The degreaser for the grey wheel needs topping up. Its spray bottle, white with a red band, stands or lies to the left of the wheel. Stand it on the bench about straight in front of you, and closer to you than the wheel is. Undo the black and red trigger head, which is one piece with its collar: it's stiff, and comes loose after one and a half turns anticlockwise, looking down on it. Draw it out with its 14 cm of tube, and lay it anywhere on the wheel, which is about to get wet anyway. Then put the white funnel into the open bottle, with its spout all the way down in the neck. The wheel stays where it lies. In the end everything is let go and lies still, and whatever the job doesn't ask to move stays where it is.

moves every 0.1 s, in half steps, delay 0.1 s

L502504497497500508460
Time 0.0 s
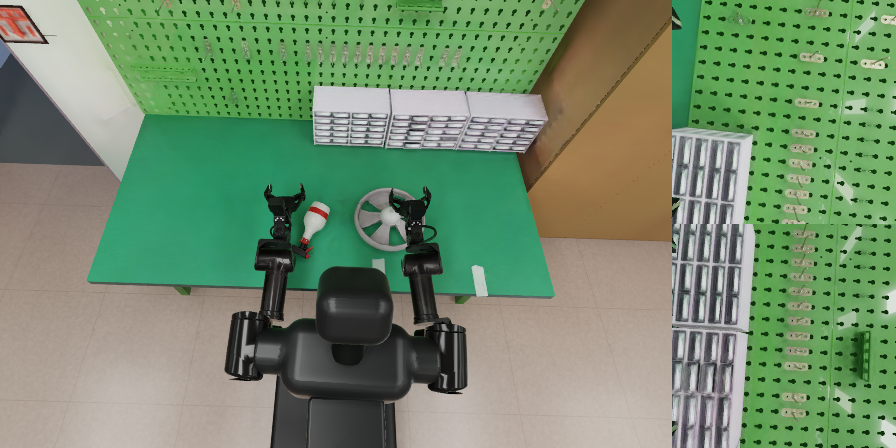C561 R573786450496489599600494504107e579792308 L462788453502491600599490497107e454795311

L502506494495500518460
L505512486488500538463e434498493
L508518481482502553483e409492495
L517518475480508567495
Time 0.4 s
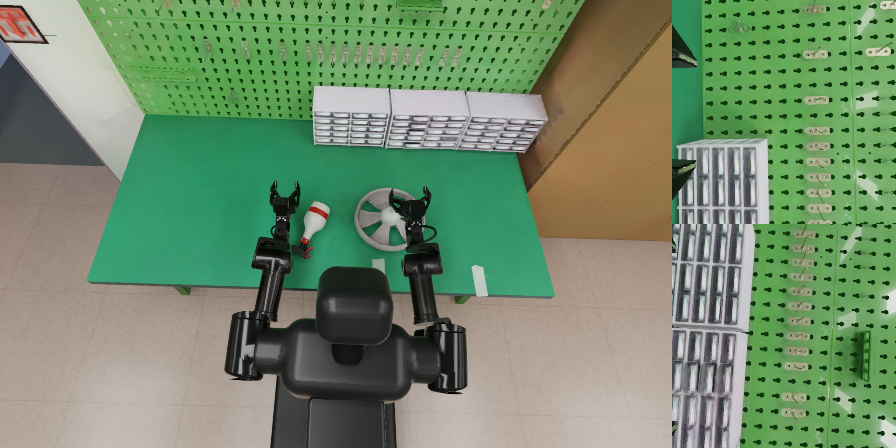C561 R573786450496489599600494504107e579792308 L463791451503501600599514497063e446795311

L518520474479508568500
L517520473480512571500
L518518474477516574500e423464529
L516516474477520574500
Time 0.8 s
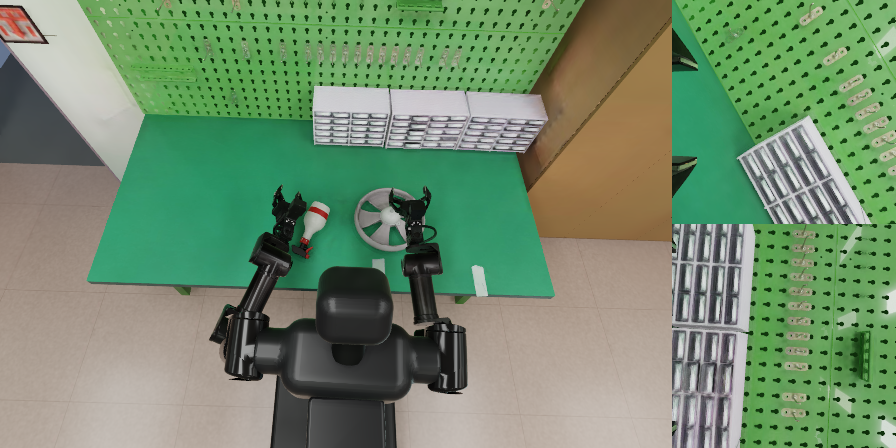C561 R573786450496489599600494504107e579792308 L465798445504521598578560484063e430790313

L520514475479524576500
L518516474480528574500
L518516474480532571500
L514516476480534571500
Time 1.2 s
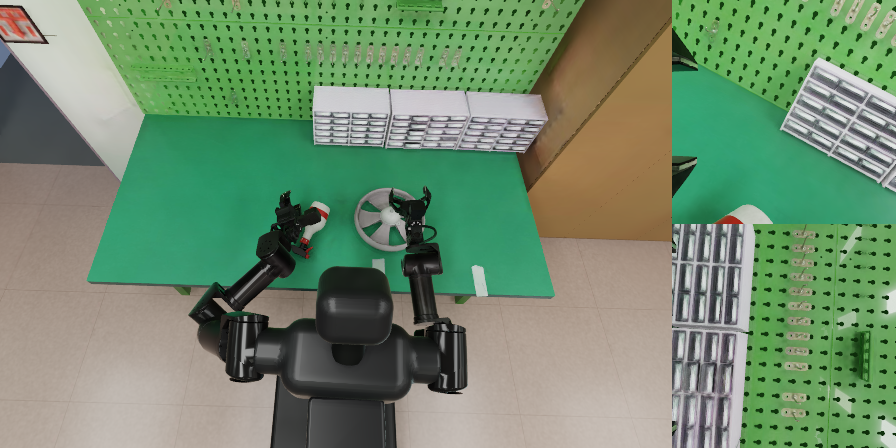C561 R573786450496489599600494504107e579792308 L468803439507540591533585460063e417778323

L514516476480538571500
L510516478481540565500
L509516480482540561500
L507518480482544561500
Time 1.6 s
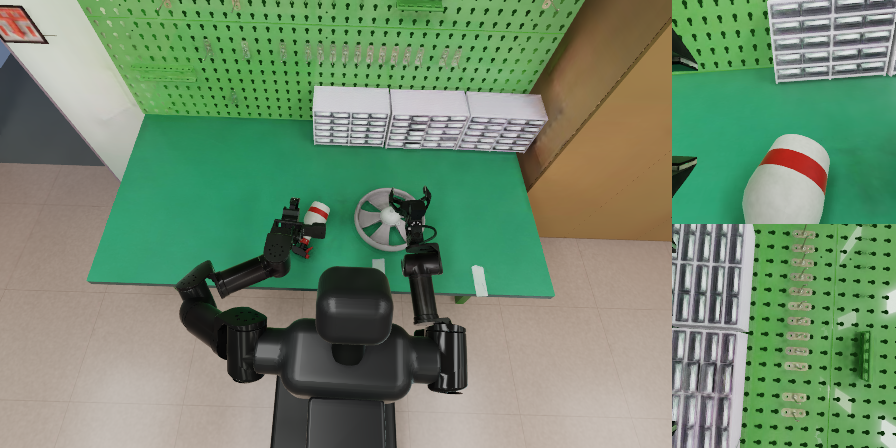C561 R573786450496489599600494504107e579792308 L471808433509558581478581445063e408764332

L507518480482548561500
L499518480482550558500
L502518480481552555500
L501516481482556553500
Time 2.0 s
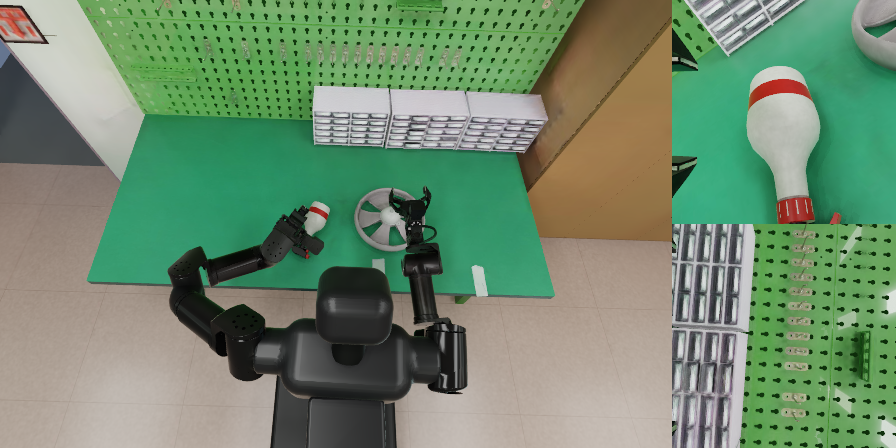C561 R573786450496489599600494504107e579792308 L474814427510573567429552453063e405752337

L503516482483558549500
L501514484482560546500
L504516483482564543500
L508512486485562539500
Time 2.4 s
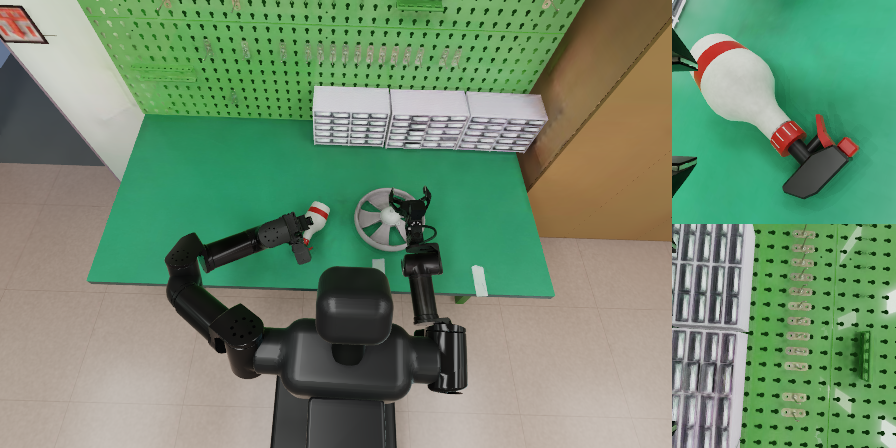C561 R573786450496489599600494504107e579792308 L476819421510586550403519488063e407744343

L508512486485560536500
L509512487485558529500
L508512489486556524500
L502508494490538518500
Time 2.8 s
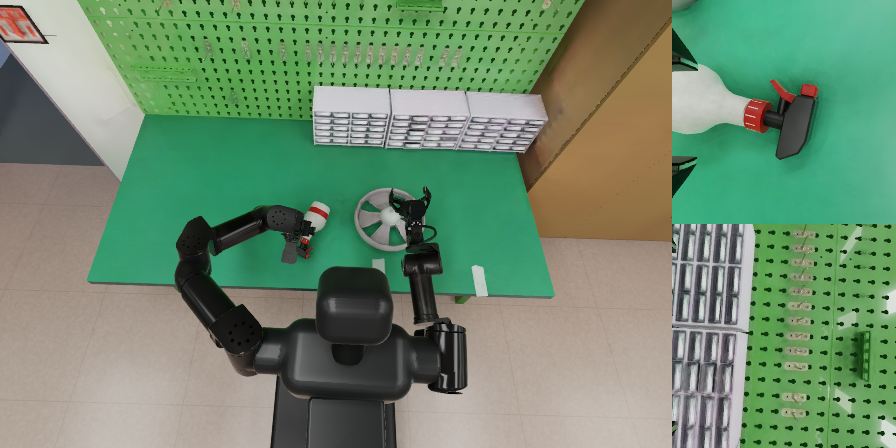C561 R573786450496489599600494504107e579792308 L478823416510593535405499531063e413738351

L503504500495524511500
L500502500498510506500
hold
hold
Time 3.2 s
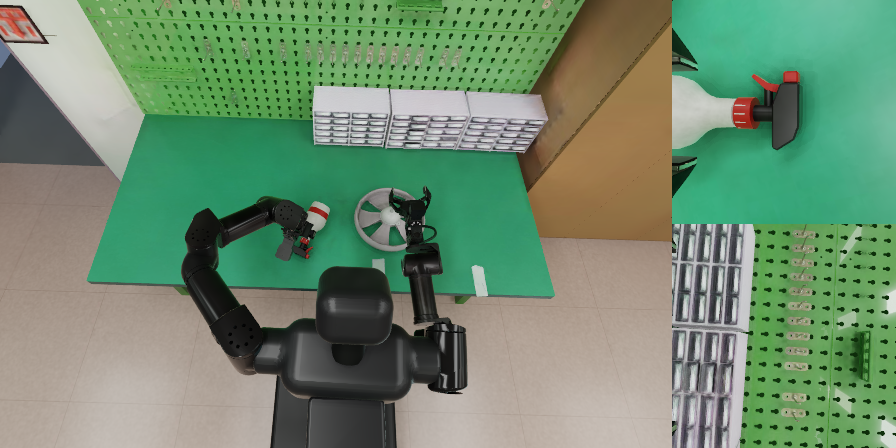C561 R573786450496489599600494504107e579792308 L478824416509594532408495540063e418735354

hold
hold
L502504504
L503512507
L503530509
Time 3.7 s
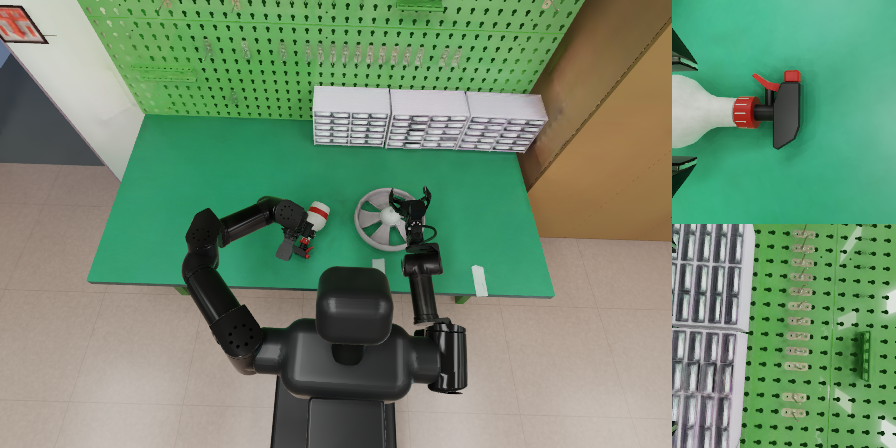C561 R573786450496489599600494504107e579792308 L478824417509594532408495540063e419736355

L505546511
L505564513
L507574517
L505570513
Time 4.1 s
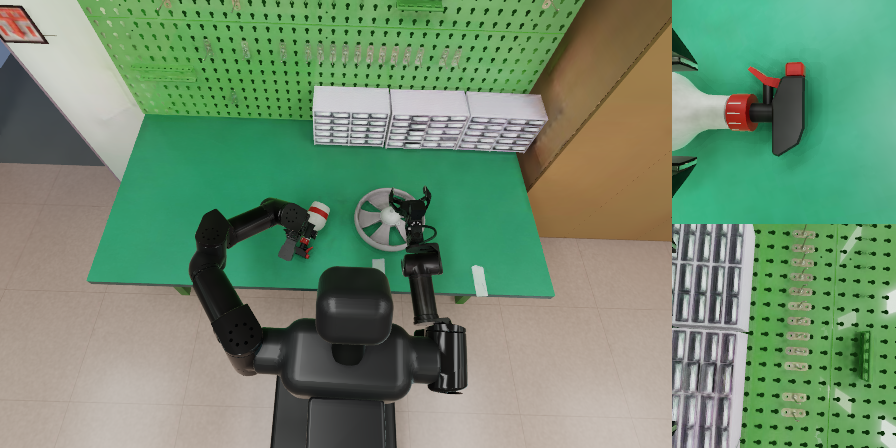C561 R573786450496489599600494504107e579792308 L480835421509594533409495540063e424740356

L505560511
L501542508
L502532504
L500520503
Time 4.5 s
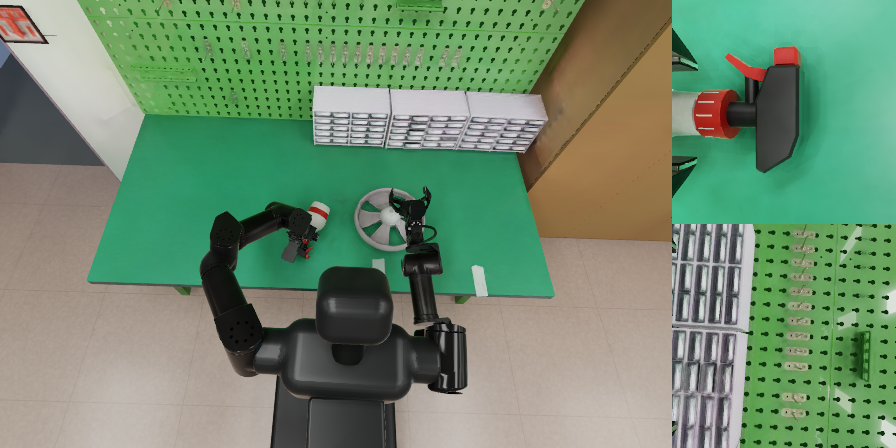C561 R573786450496489599600494504107e579792308 L481843423509594532408495540063e429744357

L500514500
L498508499500502500460
L500506497500502500460
L500504497500500500460
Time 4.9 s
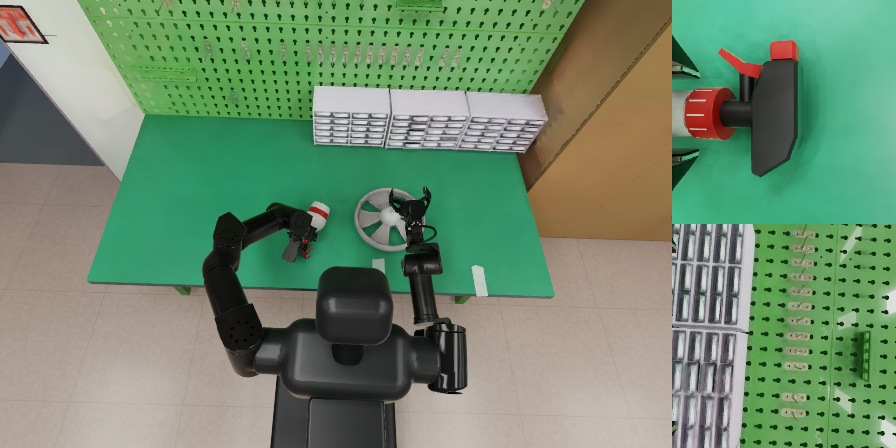C561 R573786450496489599600494504107e579792308 L481845423509594532409495541036e430745358

L500502497497500500465
L500502497497500500465
L500502497500500500465
hold
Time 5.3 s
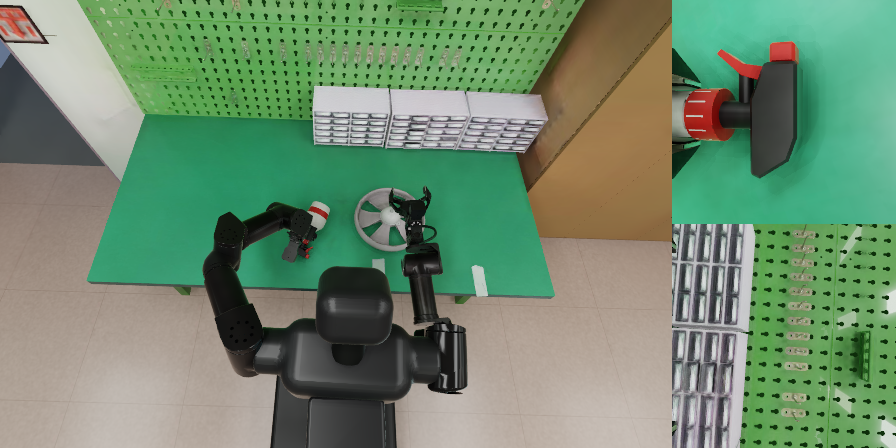C561 R573786450496489599600494504107e579792308 L481845423509594532409495541036e431745358

hold
hold
hold
L501496498499496494490
L502492497499492492490
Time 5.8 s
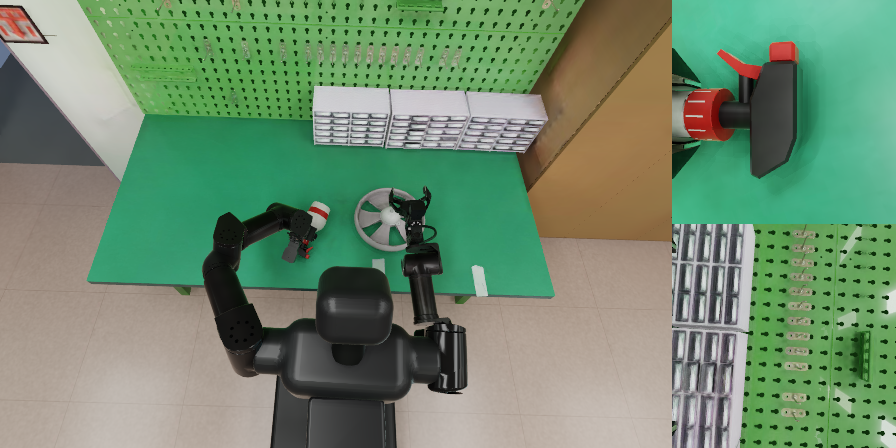C561 R573786450496489599600494504107e580792308 L481845423510594532408496540036e429746357

Re530494502 L506484495501480481490
Re541490504 L511474495502472472490
L510470490499464463490
L514470488495456455490
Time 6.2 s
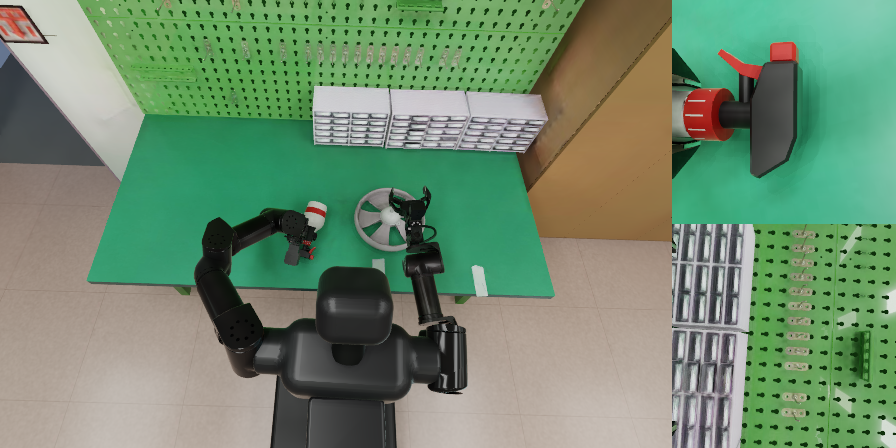C561 R573785450496489599600494504107e584791309 L483841421521592534403514522036e421748352

L514470483493456454490
Re540488506 L515470479492460455490
Re544486506 L518468474489460453490
L522466472486458451490
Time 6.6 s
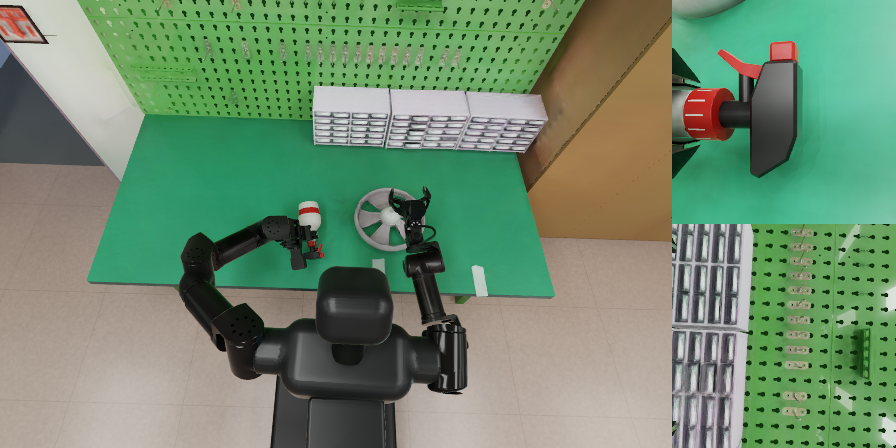C561 R573785451496489599600494504107e586790309 L487835416540584536412546490036e410752343

L521466470483462454490
L522468469482466456490
R490502490492496501460e536490494 L523466470479466453490
R481502482485490504460e548488487 L526464467476466451490
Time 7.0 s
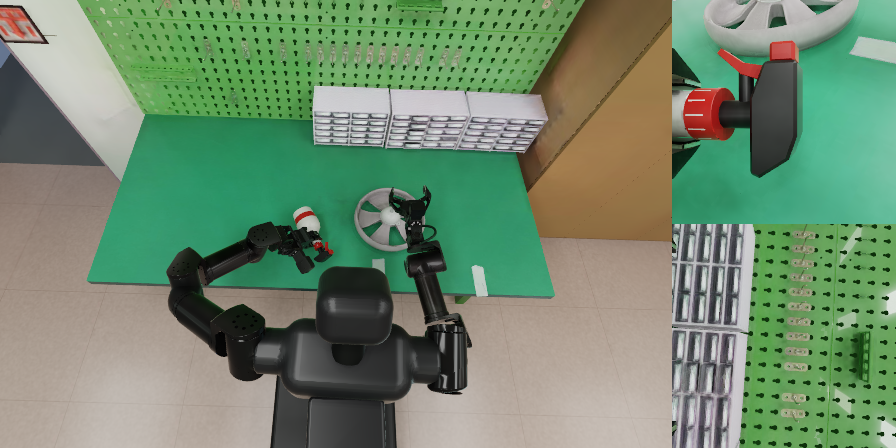C561 R572786450495492600600496505100e591789309 L492829409557573538439569461036e403755334

R457496460469476503462 L525466468474468453490
R436504441453466504481 L523468467473472454490
R427490427448462501493 L523472467470474455490
R423492422443462497500 L522472469468476455490
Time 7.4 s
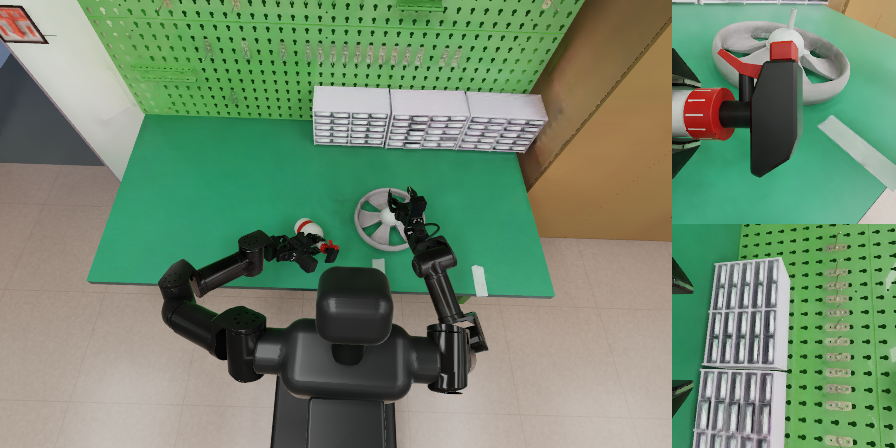C561 R560788439474523594596504526062e600785309 L497823402572558538475572435036e399757327

R417482420442460492500 L519478472468482458490
R414478420440460485500 L518480474469486461490
R410472423441462476500 L515486479466486462490
R402468424443464473500 L517486480464488460490
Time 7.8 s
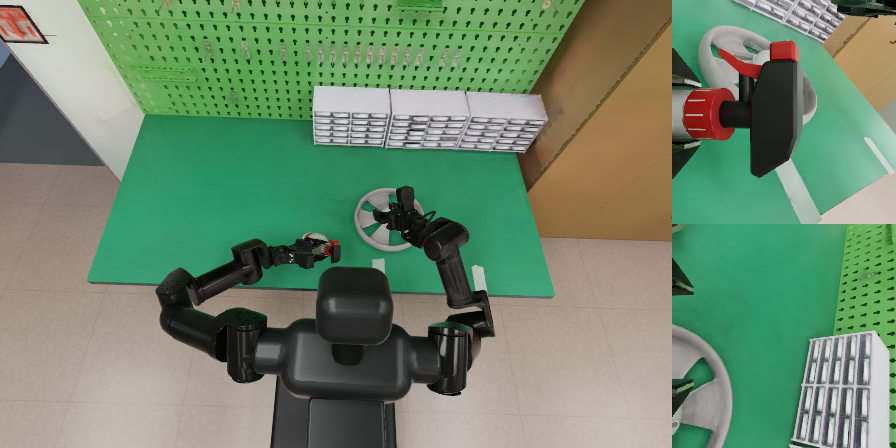C561 R544790421457566562587513547062e601776322 L502819396583544534504556417036e399760323

R390468421442472467500 L517488480465490463490
R397484403433480453500e490326640 L518488478466492464490
R390486384425492440500e477300638 L519490477465490463490
R401490372418506426500e448286634 L520490475461490461490
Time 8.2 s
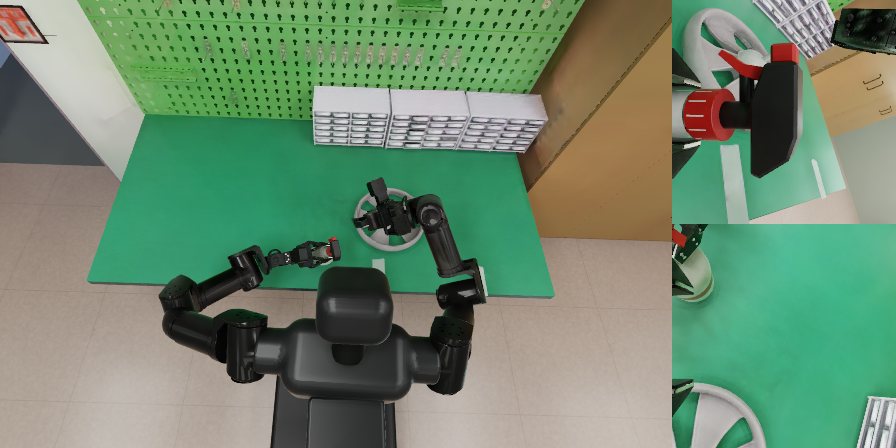C561 R521786409455581538581518556062e594761341 L505816392591528531523529407036e400764320

R424500371419518414500e428280618 L517492475468492465490
R441508376422526409500e400278601 L514492480473492472490
R473510403441526417500e409314571 L511492488480494479490
R498508440465524432500e426356543 L509492491488498486490
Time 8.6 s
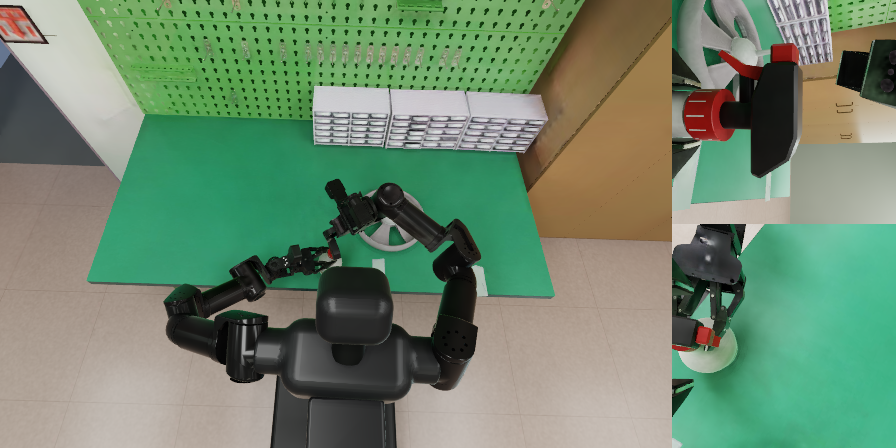C561 R504786388483598503587514547062e586740354 L508815387594515532532503405036e402768317

R513500485491514460500e461420517 L507492497496500492490
R514496505502504487500 L503494502
R512502504 L502494504
R512504501 L500494503
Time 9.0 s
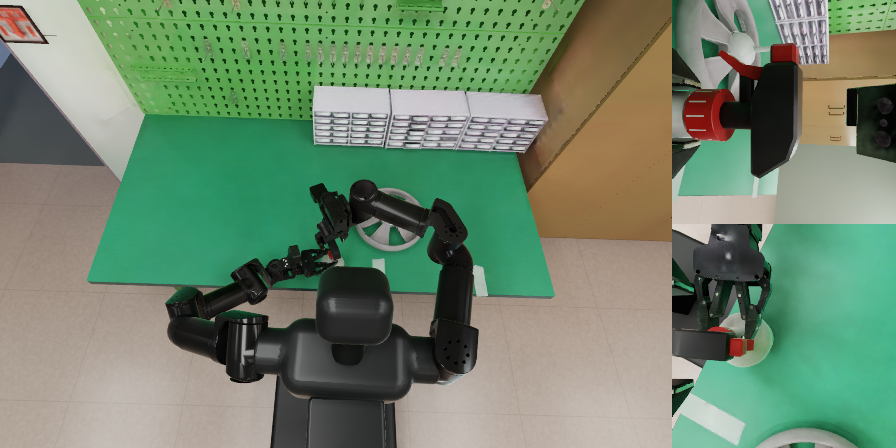C561 R504785386499600500591501542062e578726358 L508815387594513532532500405036e402769316

R512504501 L502492501
R512504501 L502494501
R509502501 L502494501
R504502501 L502496501
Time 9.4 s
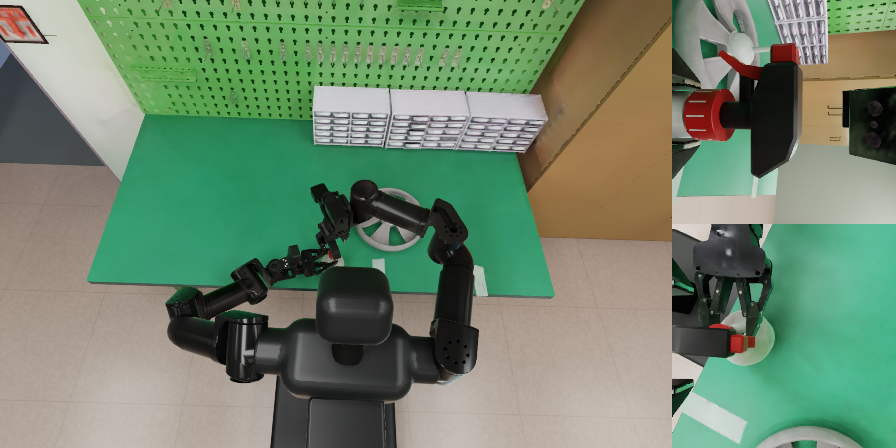C561 R505786386500600500591500541062e579726358 L508814387594512532532500405036e402769316

hold
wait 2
L500506500
L499512502
L499512502
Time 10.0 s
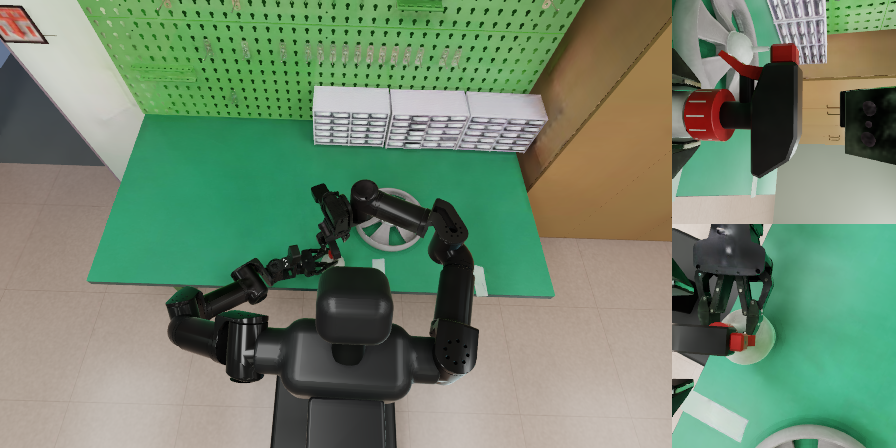C561 R505786386500600500591500541062e579726358 L508814387594512532532501405036e403770316

L500514500
L501516498
L501514498
L500514497
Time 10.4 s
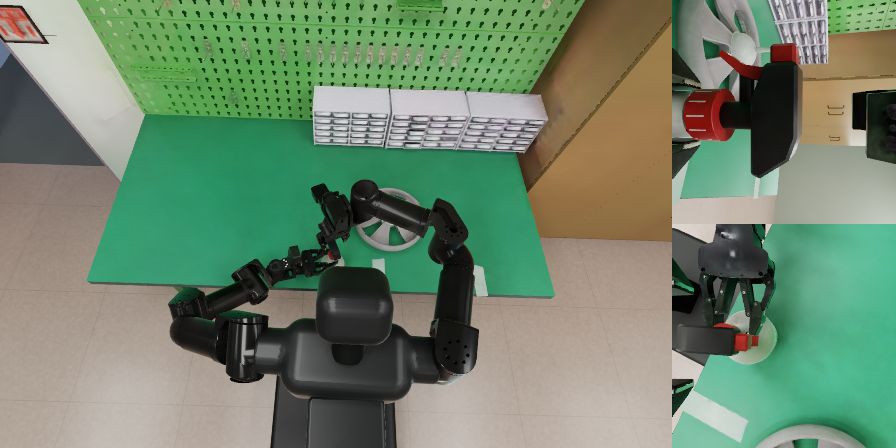C561 R505786386500600500591500541062e579726358 L508816387594512532532501405036e404771317

L500520497
L497520498
L500500500500500500490
hold
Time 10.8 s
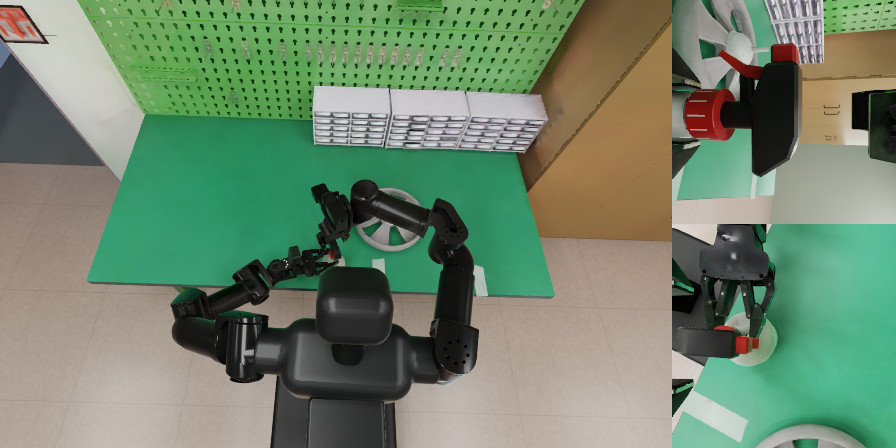C561 R505786386500600500591500541062e579726358 L509816388594510532532501405036e405772317

hold
hold
hold
R502508501 L500504500
R502516501 L500504500
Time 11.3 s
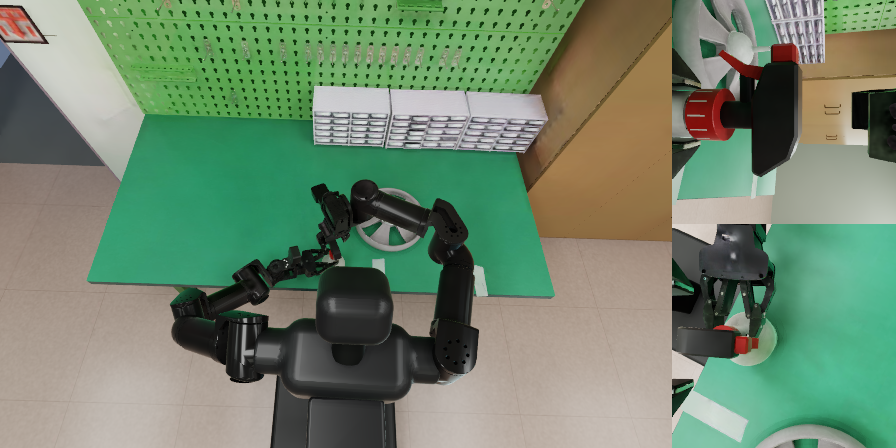C561 R505786386500600500591500541062e579726358 L509816388594510531532501405036e405772317

R503534500e502488501 L500504500
R503548500500502500500e502488501 L500504500
R508546506502504497500 L500504500
R504546501501504498500 L500504500
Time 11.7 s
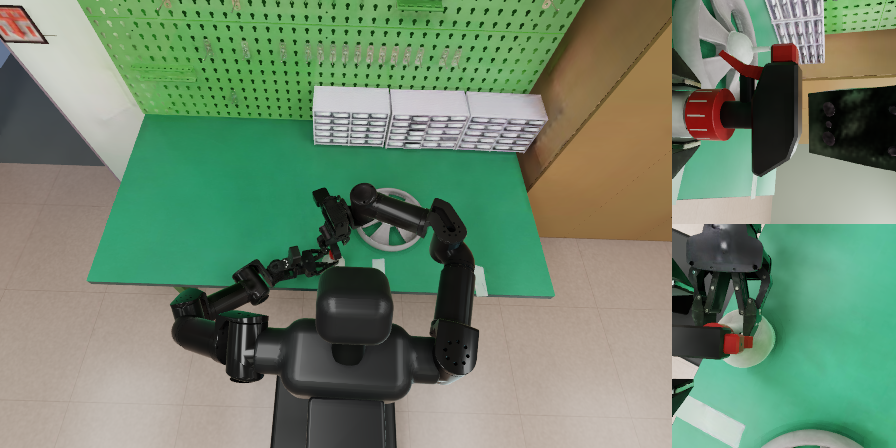C561 R506794387500600500592500540062e579726358 L509816388594510532532501405036e405772317

R501538498 L500504500
R501528496e497490500
R500512497499500502460e499482502
R500498503501500498460
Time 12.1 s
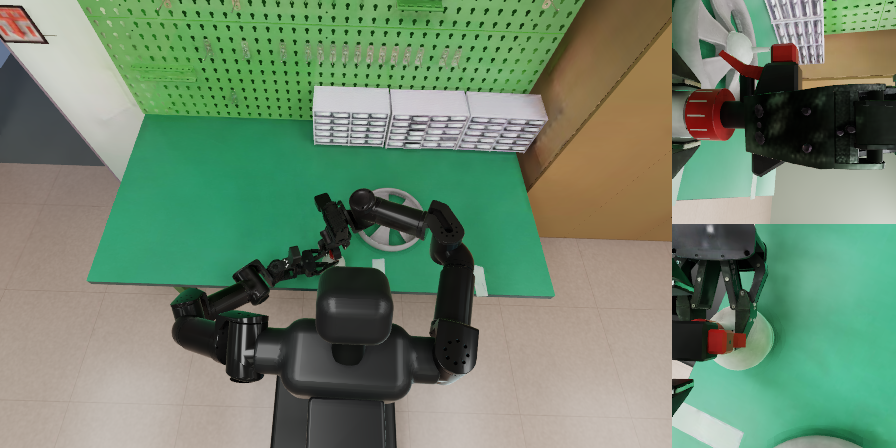C561 R507800387500600500592500538051e579727358 L509816388594510532532501405036e405772317

R497496500500500500460
R497500500500500500467
R498500499502500501474
R498500499502498501474
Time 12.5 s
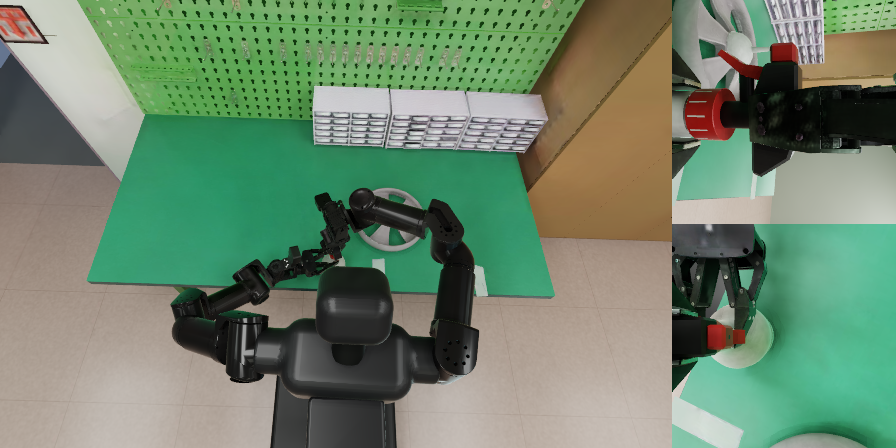C561 R506800387500600500593500538026e579726358 L509816388594510532532501405036e405772317

R498500499500498500474
hold
hold
hold
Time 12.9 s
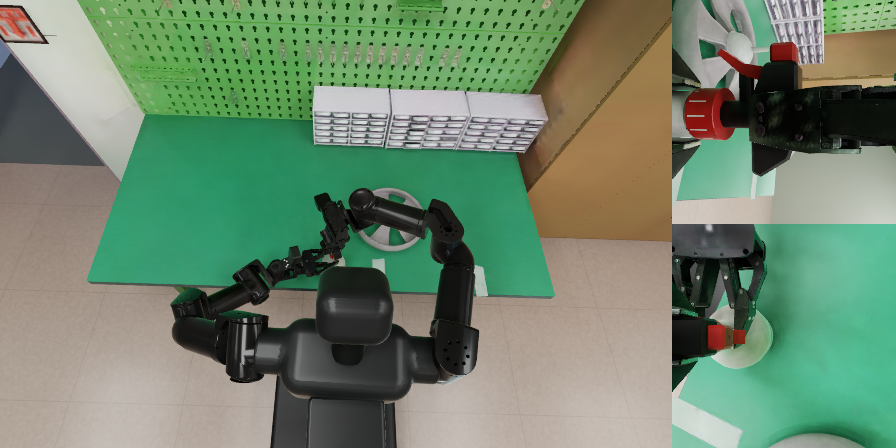C561 R506800387500600500592500538026e577726359 L509816388594510532532501405036e405772317

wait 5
R500500500500478500490
R500500500500456500490
R497500500500442500490
R497498500500436500490
R497498500500446500490
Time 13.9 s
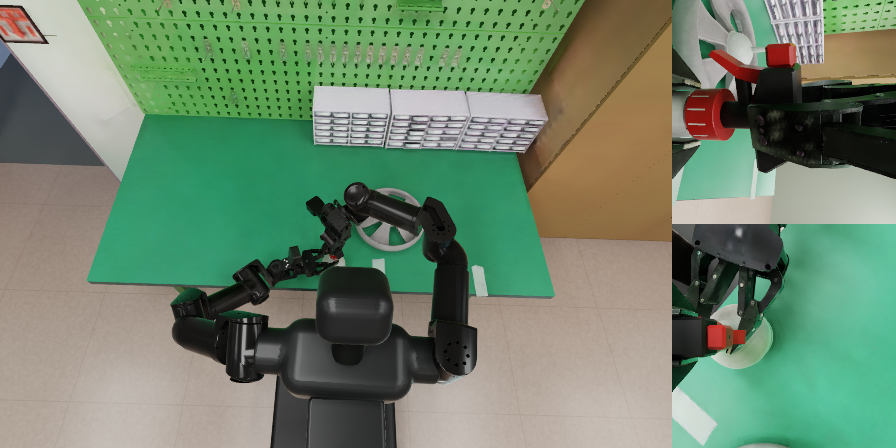C561 R507800387500600500570500572026e572726359 L509816388594510532532501405036e405772317

R496498499500458500490
R496500499499466502490e476494500
R496500499499470502490e487464501
R498498499501470498490
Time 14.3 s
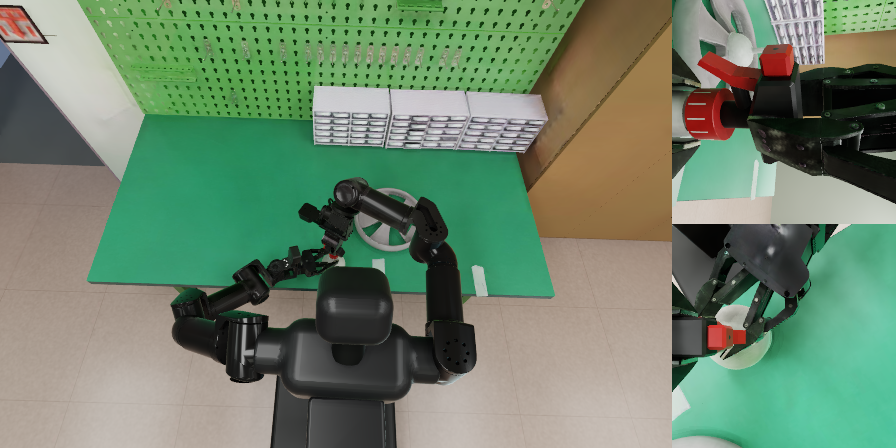C561 R506800387499600500550500586026e566726359 L509816388594510532532501405036e405772317

R500498497501470498490
R498498496500470500490
R500498497500470500490
R500498497500466500490e508450499
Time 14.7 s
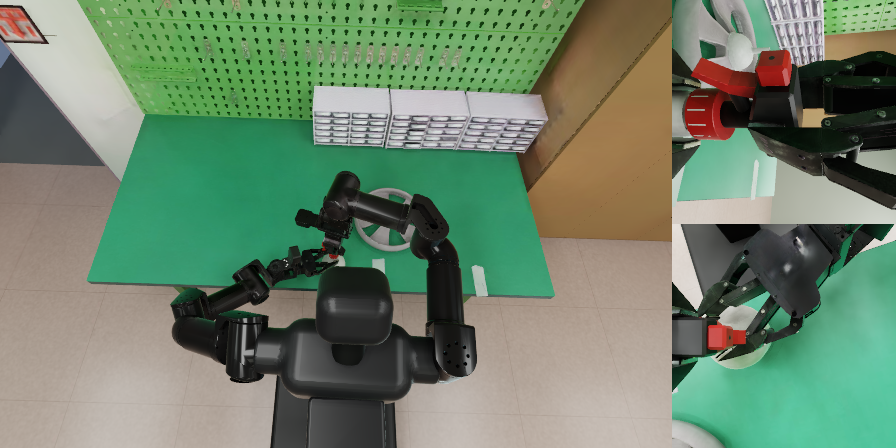C561 R506800387500600500528499596026e566719359 L509816388594510532532501405036e405772317

R500498497500462500490e508434496
R500498497500452500490
R500498497500442500490
R501498496500422500490
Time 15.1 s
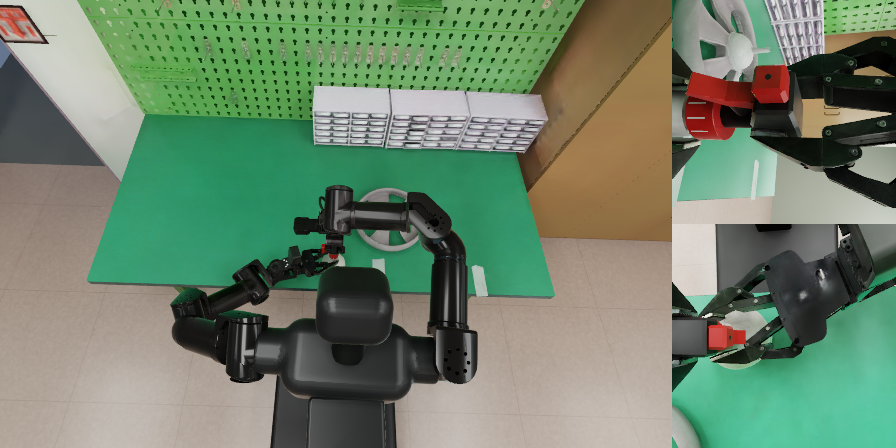C561 R506800387500600500495500600026e569709358 L509816388594510532532501405036e405772317

R501498496500408500490
R502498494500398500490e539476493
R502498494498394499490e544498497
R502498494497396500490
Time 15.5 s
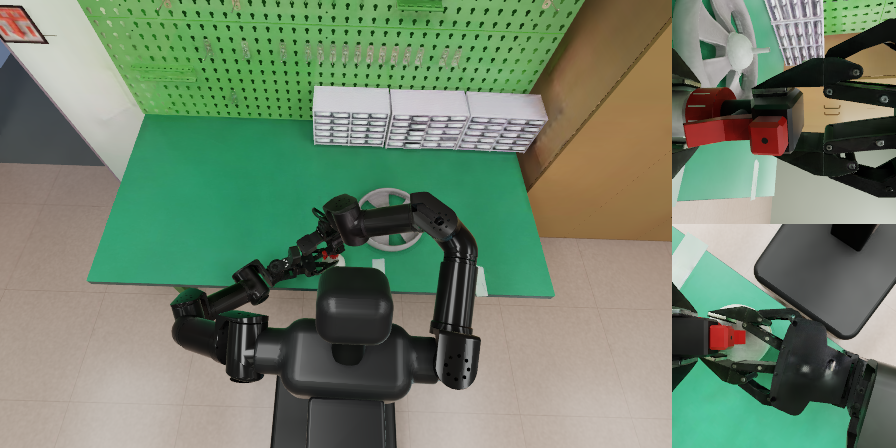C561 R506800387501600501428500569026e574703357 L509816388594510532532501405036e405772317

R502498494497396500490
R503498495497396500490
R502498497497396500490e498548510
R498500499497396500490e481558513 L498504503
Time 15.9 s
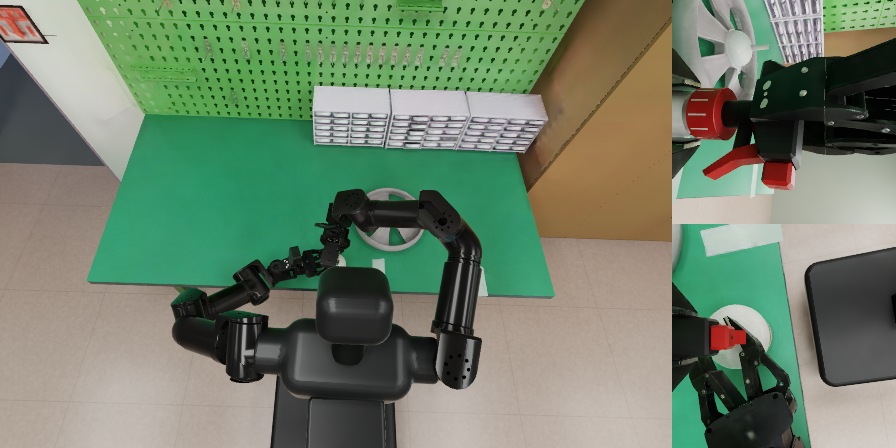C561 R507799387501600502400501498026e574706357 L510816387595510531531501405036e405772317

R496502499496398502490 L495504504
R496500499497404500490 L495504504
R496498499498414499490e445542505 L495502504
R496498499500436500490e461540504 L495502504
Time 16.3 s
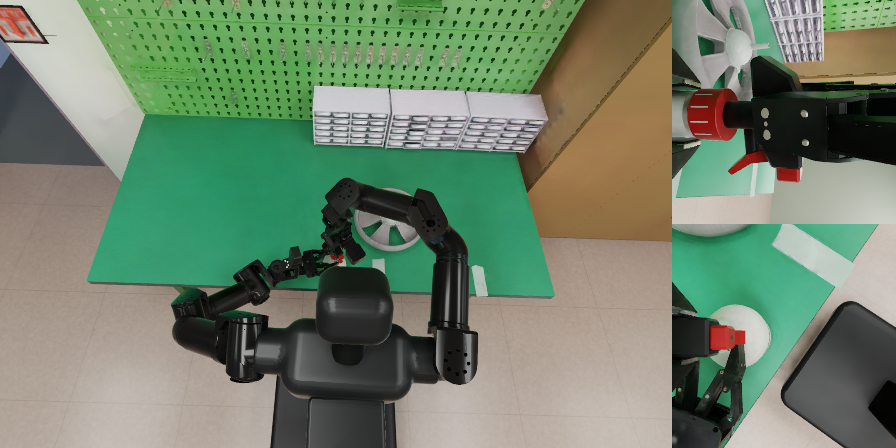C561 R507799387501600501426501433026e568714359 L510816387595510531531501405036e405772317

R494500498499452502490 L493504503
R496500499499460502490 L493504503
R494500498497466500490 L493504503
R497500498497472500490 L493504503
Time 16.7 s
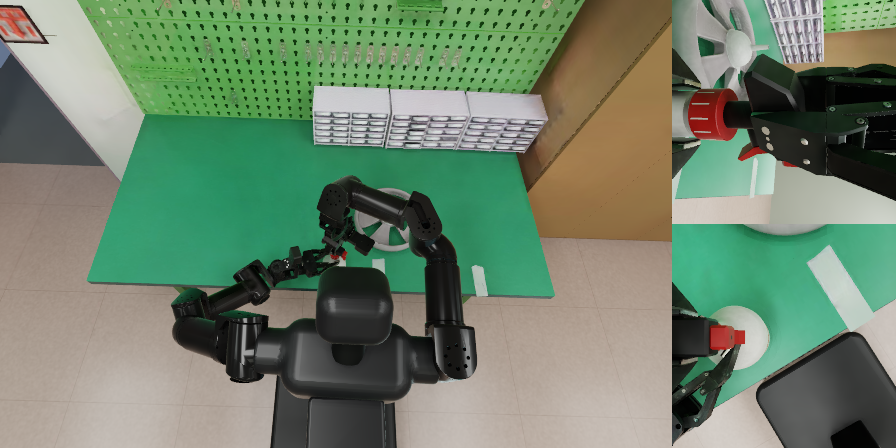C561 R507799387500600501450500413026e563719359 L510816387594510531531501405036e405772317

R497500498498472499490 L494504501
R497500498498472499490 L496504502
R497500498498470499490 L496504502
R498500499498468499490 L496504502
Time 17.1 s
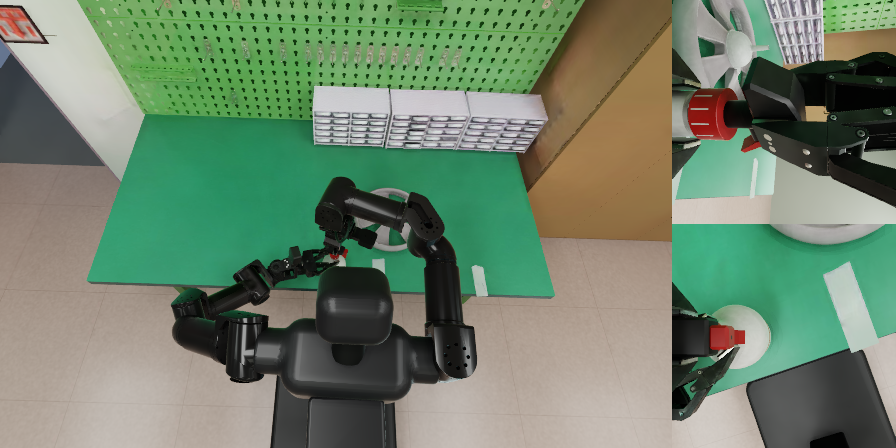C561 R507799387499600500469500405026e563717359 L509816388594510531531501405036e405772317

R500500497501466498490 L496504502
R501498496501460498490e507436493
R501498498500452500490e510432492
R503498500500432500490
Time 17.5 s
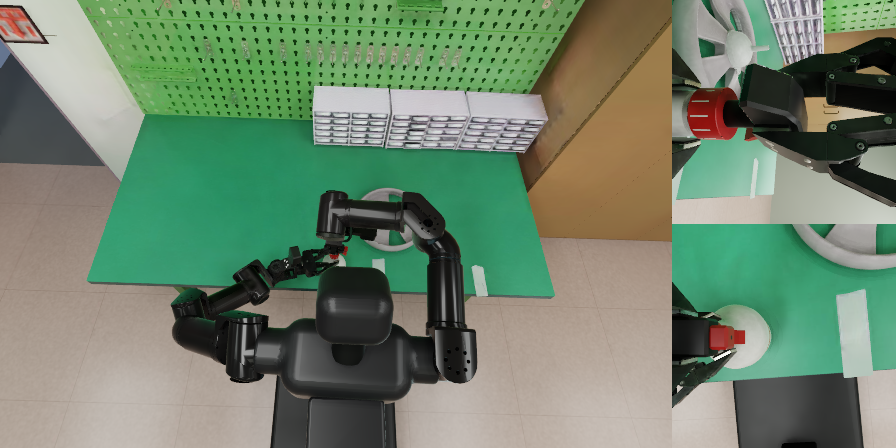C561 R506799387500600500493500400026e564711358 L509816388594510531531501405036e405772317

R504498498500418500490
R504498498500412500490
R504498498500410500490
R504498498500428500490e536496498
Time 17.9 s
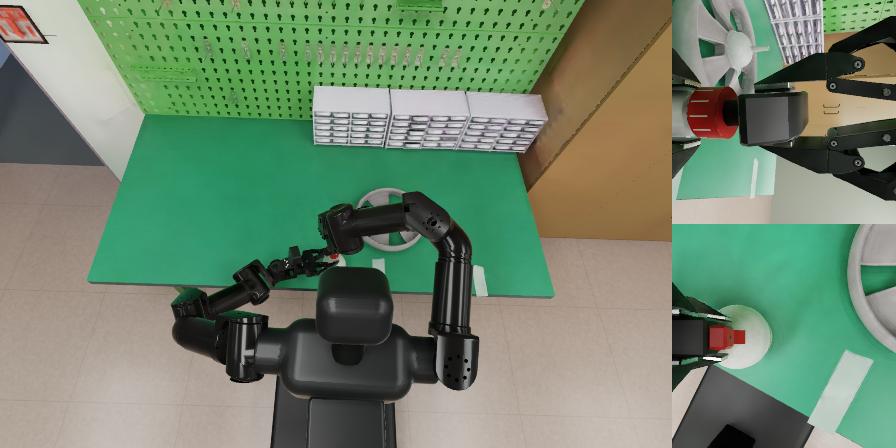C561 R506799387500600500558500419026e569701356 L509816388594510531531501405036e405772317

R504498498500448500490e533512501
R503500500499476502490
hold
hold
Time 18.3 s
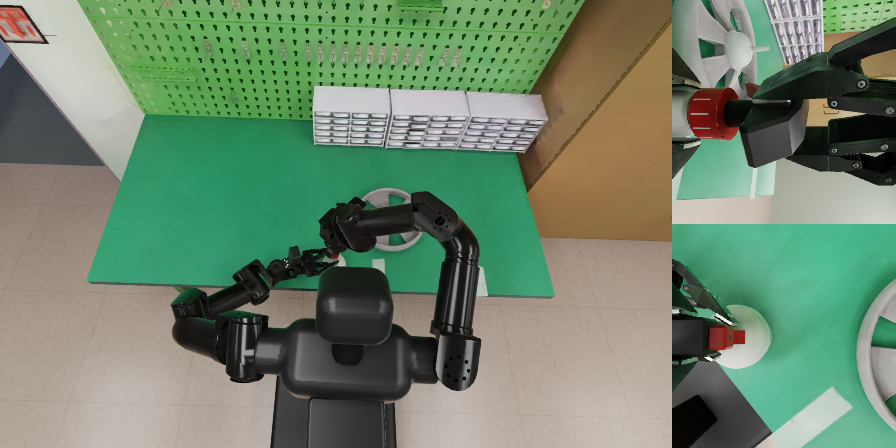C561 R506799387500600501575501434026e573701356 L509816388594510531531501405036e405772317

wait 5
R501496498498500499540
R501494498498500499540
R499486502502504501540
R498480503502508501540e513510502
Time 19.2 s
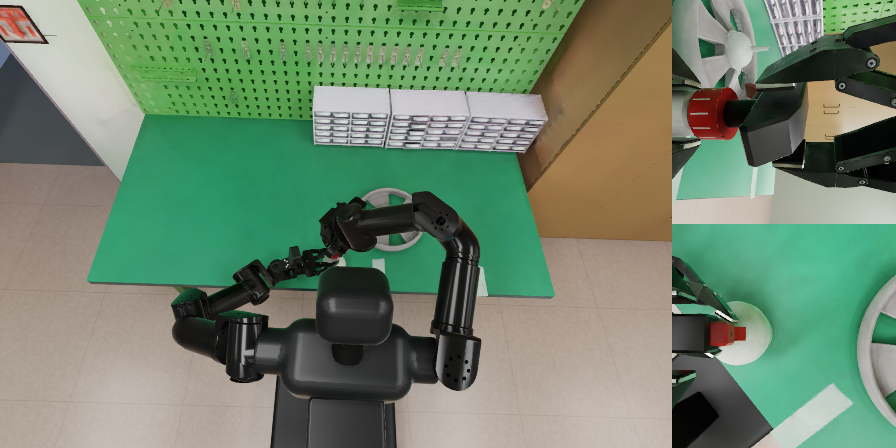C561 R507798386500600499574499433063e574701356 L509816388594510531531501405036e405772317

R496478502502524501540e509516504
R494484498499540502532
R492490497499568502517
R491492499502590501506
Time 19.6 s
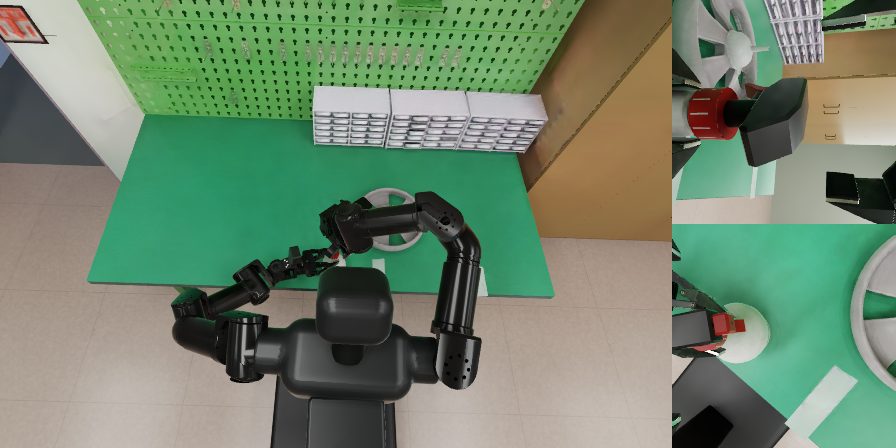C561 R508794387501600500555499417103e574703357 L509816388594510531531501405036e405772317

R490496493500596503500
R486498492498598503500
R485504490496588502500
R483510483494578505500
